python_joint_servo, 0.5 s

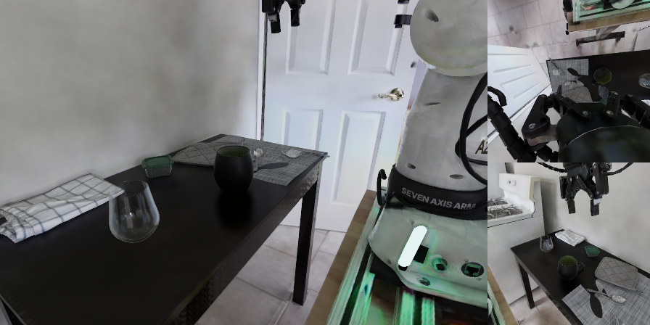R joints -12 -34 -8 -139 -18 109 -9, 348 -197 394, 0 -23 -97, 9 97 -23, 83. Camera 43 452 334, 51 -77 -37, -83 -55 0
arm.servo_j([-0.206, -0.596, -0.145, -2.428, -0.320, 1.900, -0.151])
arm.gripper.move(0.083)

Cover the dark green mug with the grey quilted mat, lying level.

arm.servo_j([-0.193, -0.422, -0.278, -2.378, -0.210, 2.035, -0.230])
arm.gripper.move(0.038)
